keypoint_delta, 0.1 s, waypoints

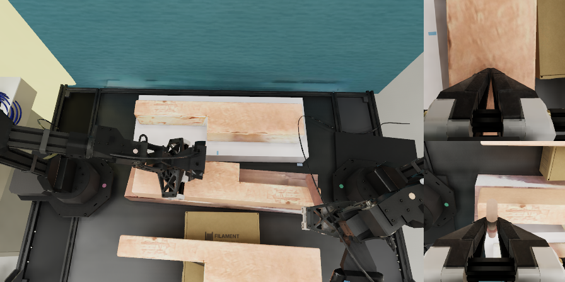R 259 657 59, 2 100 9, -100 1 6, 11. L -53 754 183, 49 87 -4, -7 0 -100, 0. Camera 915, 0 94 35, 100 0 0

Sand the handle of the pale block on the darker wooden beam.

R403490507487500504508499504 L498508499492504502492504502
